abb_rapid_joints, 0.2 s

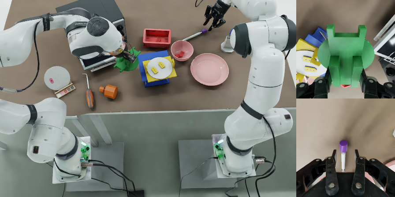R joints 6 33 -11 -88 29 106 48, 640 -326 49, -20 38 -90, -88 -47 0, 42. L joints -101 -49 48 -148 50 123 139, 342 105 200, 28 -20 -94, 61 79 2, 45. Camera -317 18 1165, 42 0 -91, -2 -100 -1
T_ROB_R: MoveAbsJ [6.4,33.5,-11.1,-88.3,28.9,105.5,47.6], vmax, fine, tool0;
T_ROB_R: g_MoveTo 41.5;
T_ROB_L: MoveAbsJ [-100.6,-49.2,47.7,-147.5,49.6,122.9,139.5], vmax, fine, tool0;
T_ROB_L: g_MoveTo 45.0;

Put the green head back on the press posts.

T_ROB_R: MoveAbsJ [7.5,34.5,-11.3,-90.2,29.8,109.4,49.2], vmax, fine, tool0;
T_ROB_R: g_MoveTo 42.0;
T_ROB_L: MoveAbsJ [-106.8,-49.7,51.4,-138.7,45.6,119.5,152.6], vmax, fine, tool0;
T_ROB_L: g_MoveTo 5.0;
